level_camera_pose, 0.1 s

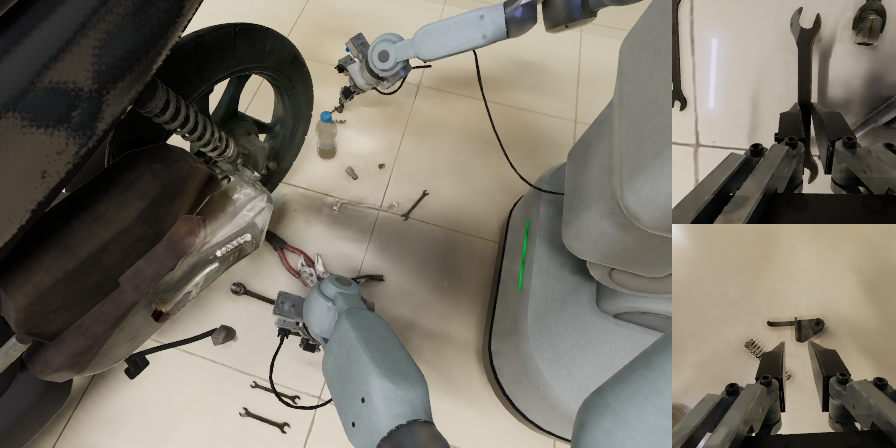R 22 885 868, -33 87 37, 74 0 67, 19. L -63 890 180, -20 98 6, 22 -1 98, 10. Camera 956, 0 89 46, 100 0 0
R505721467467587537574500567019 L484722295480598506522499598010

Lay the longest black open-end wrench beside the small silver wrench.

R506721467467587537574500567020 L474727284480598507529499596000
